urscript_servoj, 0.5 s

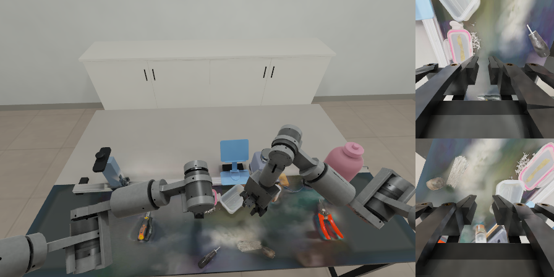R joints 136 -82 -121 -93 37 114 -70, 445 -159 132, 8 6 -99, 76 64 10, 28. L joints 45 111 -35 -76 -19 106 8, 445 31 126, 17 1 -99, -99 -1 -17, 18. Torso joints 88. Base. Camera 107 1 856, 70 0 -71, 0 -100 0
servoj([2.3710, -1.4250, -2.1138, -1.6209, 0.6509, 1.9842, -1.2239]) # right
rq_move(157) # right
servoj([0.7918, 1.9322, -0.6163, -1.3200, -0.3297, 1.8509, 0.1388]) # left
rq_move(194) # left
set_torso([0.088])
set_base([0.000, 0.000, 0.0000])

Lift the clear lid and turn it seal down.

servoj([2.3711, -1.4249, -2.1140, -1.6217, 0.6511, 1.9879, -1.2245]) # right
rq_move(151) # right
servoj([0.7915, 1.9321, -0.6162, -1.3215, -0.3312, 1.8549, 0.1388]) # left
rq_move(192) # left
set_torso([0.082])
